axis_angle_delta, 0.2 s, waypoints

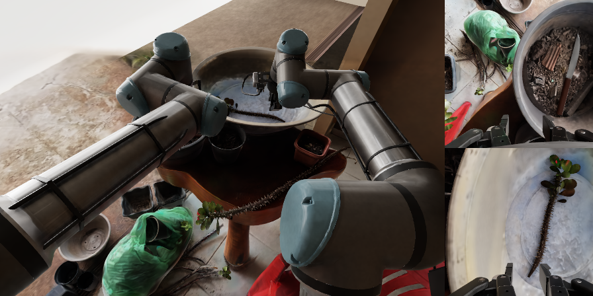R 872 -127 194, 33 1 -94, 94 9 33, 37. L 673 156 223, 13 1 -99, 97 21 13, 46. Camera 153 -3 788, 63 6 -77, 9 -100 0

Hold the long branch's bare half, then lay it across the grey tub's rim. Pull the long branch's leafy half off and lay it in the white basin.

right position: -9.5 -5.1 1.4; rotation: -0.25 0.32 0.91 14.6; gripper: 3.6
left position: -6.2 -8.8 -1.7; rotation: -0.14 0.10 0.99 6.0; gripper: 4.6
